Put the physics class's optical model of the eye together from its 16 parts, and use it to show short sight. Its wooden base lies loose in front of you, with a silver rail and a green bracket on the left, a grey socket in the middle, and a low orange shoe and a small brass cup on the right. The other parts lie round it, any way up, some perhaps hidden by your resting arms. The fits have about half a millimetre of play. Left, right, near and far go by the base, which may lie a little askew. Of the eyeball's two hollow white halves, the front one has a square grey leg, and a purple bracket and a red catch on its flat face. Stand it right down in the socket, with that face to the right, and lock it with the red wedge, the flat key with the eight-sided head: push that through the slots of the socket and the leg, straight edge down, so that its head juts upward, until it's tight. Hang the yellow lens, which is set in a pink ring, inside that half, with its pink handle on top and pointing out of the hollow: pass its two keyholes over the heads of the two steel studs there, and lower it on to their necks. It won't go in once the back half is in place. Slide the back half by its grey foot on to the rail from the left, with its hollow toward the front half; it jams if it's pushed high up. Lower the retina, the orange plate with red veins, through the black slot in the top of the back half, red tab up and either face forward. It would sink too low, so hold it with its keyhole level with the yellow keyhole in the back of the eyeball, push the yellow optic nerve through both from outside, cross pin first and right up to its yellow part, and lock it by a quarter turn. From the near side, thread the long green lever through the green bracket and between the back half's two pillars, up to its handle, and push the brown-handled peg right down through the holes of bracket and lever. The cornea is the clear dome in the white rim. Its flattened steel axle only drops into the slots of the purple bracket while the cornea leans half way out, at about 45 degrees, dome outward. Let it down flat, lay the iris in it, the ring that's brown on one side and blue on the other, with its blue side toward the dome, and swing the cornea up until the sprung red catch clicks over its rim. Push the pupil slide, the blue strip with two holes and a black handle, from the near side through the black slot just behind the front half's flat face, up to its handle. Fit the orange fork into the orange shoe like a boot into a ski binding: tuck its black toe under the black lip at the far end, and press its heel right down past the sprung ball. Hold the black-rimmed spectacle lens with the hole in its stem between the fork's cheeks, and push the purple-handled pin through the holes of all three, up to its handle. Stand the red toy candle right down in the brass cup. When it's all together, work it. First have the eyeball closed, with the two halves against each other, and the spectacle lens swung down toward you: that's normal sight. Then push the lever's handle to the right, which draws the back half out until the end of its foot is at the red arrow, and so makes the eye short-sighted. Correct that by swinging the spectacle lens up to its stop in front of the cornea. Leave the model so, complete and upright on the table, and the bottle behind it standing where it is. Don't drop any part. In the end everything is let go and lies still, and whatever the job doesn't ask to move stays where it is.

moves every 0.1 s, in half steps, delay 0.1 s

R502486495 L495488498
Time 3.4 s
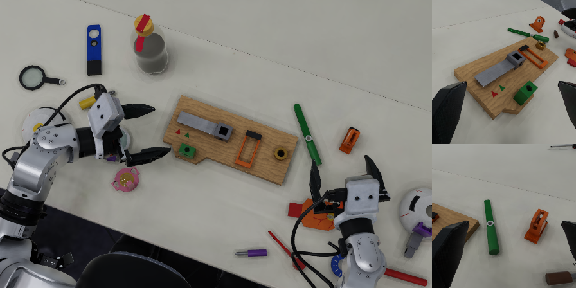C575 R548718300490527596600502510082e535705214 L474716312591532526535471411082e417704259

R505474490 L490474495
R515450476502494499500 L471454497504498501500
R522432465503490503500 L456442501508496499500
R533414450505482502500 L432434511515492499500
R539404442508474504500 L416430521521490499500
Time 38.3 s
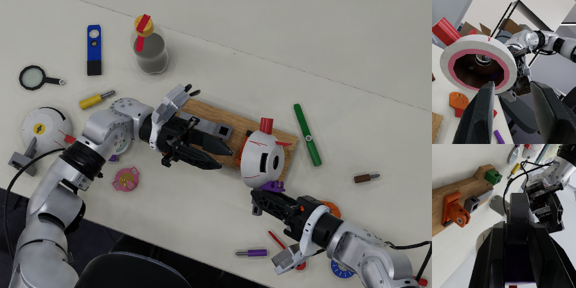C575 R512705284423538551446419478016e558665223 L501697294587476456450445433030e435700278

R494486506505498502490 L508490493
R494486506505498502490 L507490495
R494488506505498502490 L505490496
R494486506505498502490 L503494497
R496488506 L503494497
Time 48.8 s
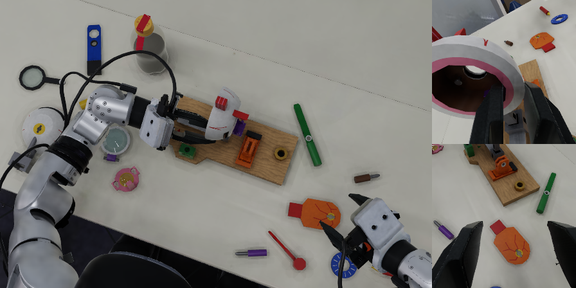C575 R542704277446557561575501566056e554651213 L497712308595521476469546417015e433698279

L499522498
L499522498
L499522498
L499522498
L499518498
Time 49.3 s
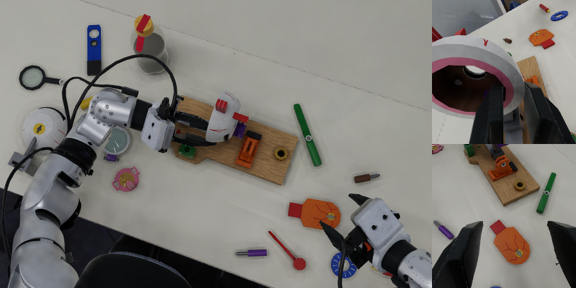C575 R542704277446557561575501566056e554651213 L497715308595520476469546417015e435699279

L499512498
L499508498
L499506498
L499506498
L499504498
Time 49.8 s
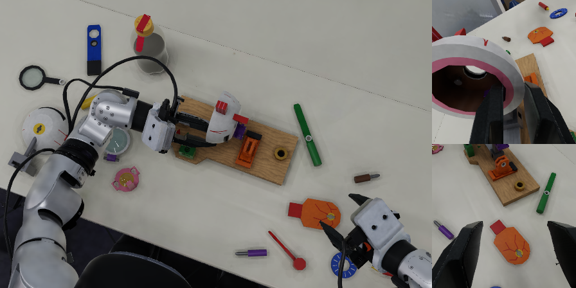C575 R542704277446557561575501566056e554651213 L497716308595521476468546417015e435699279

L499504498
L499504498
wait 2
R497508492500492500500 L499502498500500500514
R495518485501482502500 L499502498500500500513
R491530474501468502500 L486498503500500500511
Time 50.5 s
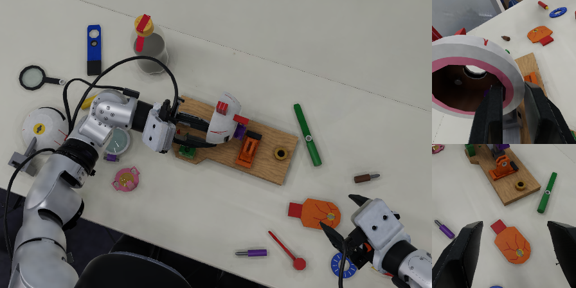C575 R542705277443556560573501568056e554653214 L497716308595522476468546417026e435699279

R488538466501460502500 L472492506
R489538462503458501493 L455484511499496498500
R489540462503458501493 L446480515497494497500
R488540460503456501488 L443468514489486500500
R488540460503456501492 L443460514484478502500
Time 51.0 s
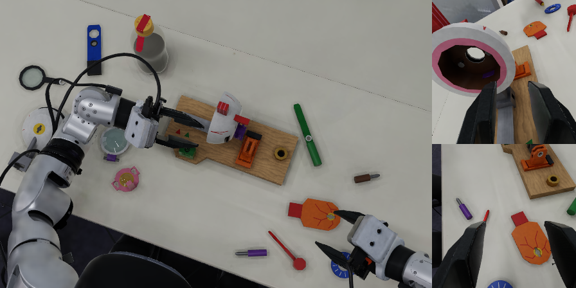C575 R539713270426553541550503587047e557661218 L488715310595523478469543415027e428697278

R490540459503456501492 L445454511480470505513
R492540458503456501500 L451448511478468504513
R492540458503456501500 L451446511476466504519
R492540458503458501500 L450444513476466504512
R494534464503464501500 L447446512478466504513
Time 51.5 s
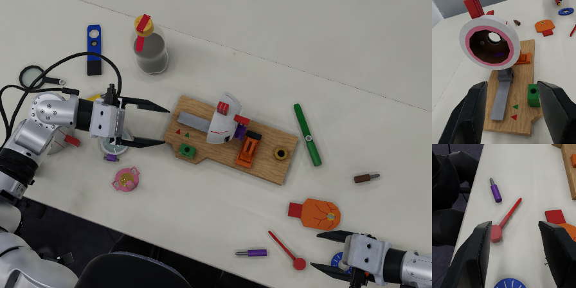C575 R536722261415550516520502598040e557672223 L474708311595530496488526404049e413690271

R496530470504468501500 L445446513478464504507
R500516483504480499500 L446446515478464504500
R502506493502492499500 L448446516480466503500
L467458514487476500500
L470462512491480499500
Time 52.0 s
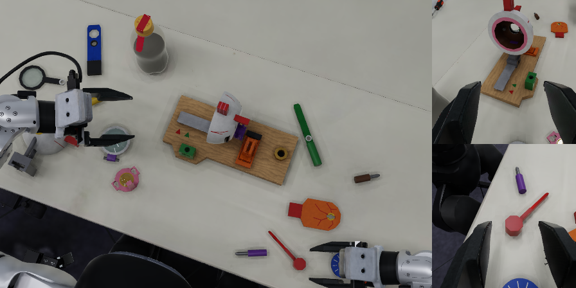C575 R535725258413549505507501600040e556678225 L463700313592538512510509401056e404678264

L470464512492480501500
L466466512492480503500e488448485
L475466513494484500500
L485472512499488498500
L488476513499490498500
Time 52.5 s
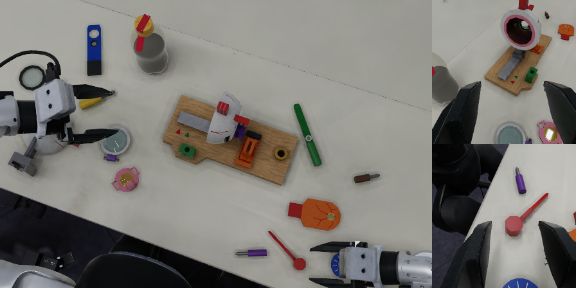C575 R535725258413549505507501600040e556677226 L457696314589541519520501402056e401669261

Re501492510 L485478512500490500500
Re501492510 L483476512500490500500
L481478511498488501500
R499504496 L483476512500488500500
L488478513502492499500
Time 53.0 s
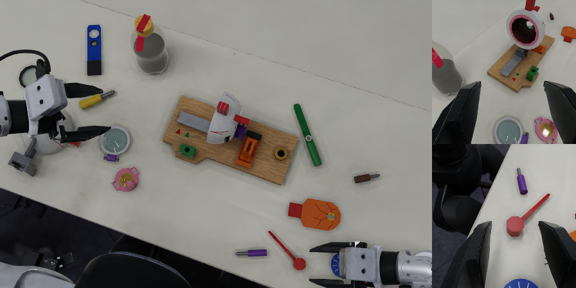C575 R535725257413549504506501600040e556677227 L454695314587544522526497403056e401666260

L493478511504494499500
L495486510
L494488508
L496490508
L496490508
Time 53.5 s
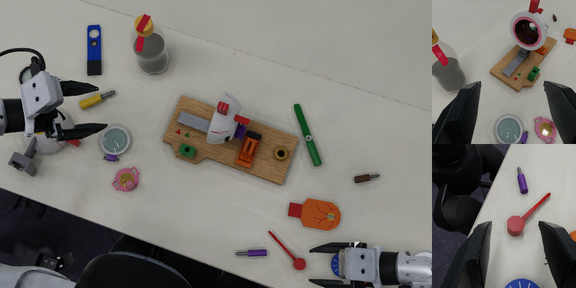C575 R535726257413549504506502600040e556677227 L454693314587544524527498404056e401666260

L496492508
L498496505
hold
hold
hold
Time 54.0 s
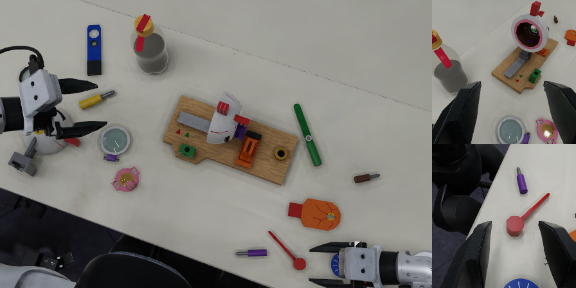C575 R535725257413549505506501600040e556677227 L454692315587543525528498404056e401665260

R494514502
R488526502
R488530502499498498500
R492530494
R491526493
R491524493
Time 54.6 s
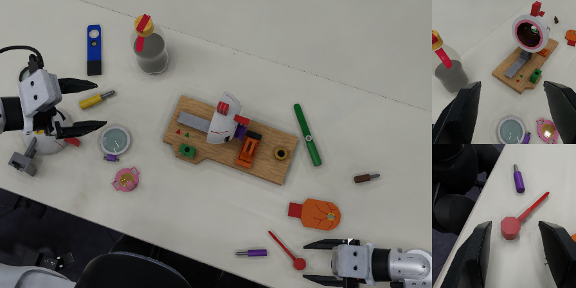C575 R533730259413549505506500600040e555680228 L454692315587543525528498404056e401665260

R491522493
R492520494
R491520493
R491520493
R493518492
